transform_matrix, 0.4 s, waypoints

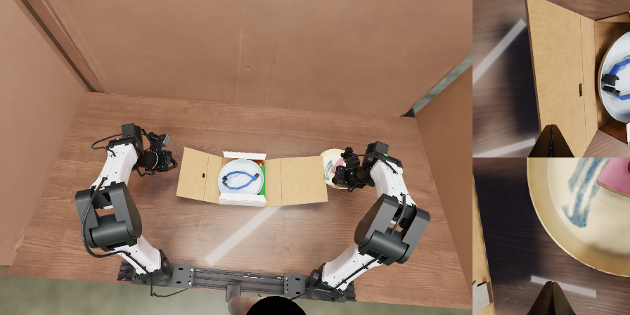R 368 -337 85, 18 25 -95, -2 -97 -26, 0. L 364 267 122, 26 -53 -81, -8 -85 53, 0. Camera 17 28 932, 44 2 -90, 8 -100 2
right matrix: 0.984 -0.023 0.178 0.368 -0.068 -0.965 0.253 -0.337 0.166 -0.261 -0.951 0.085; gripper: 0.000
left matrix: 0.961 -0.083 0.264 0.364 0.072 -0.847 -0.527 0.267 0.267 0.526 -0.808 0.122; gripper: 0.000

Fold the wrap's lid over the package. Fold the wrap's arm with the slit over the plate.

right matrix: 0.976 0.000 0.220 0.356 -0.128 -0.811 0.571 -0.326 0.178 -0.585 -0.791 0.062
left matrix: 0.960 0.008 0.281 0.371 0.188 -0.763 -0.619 0.283 0.209 0.647 -0.734 0.095
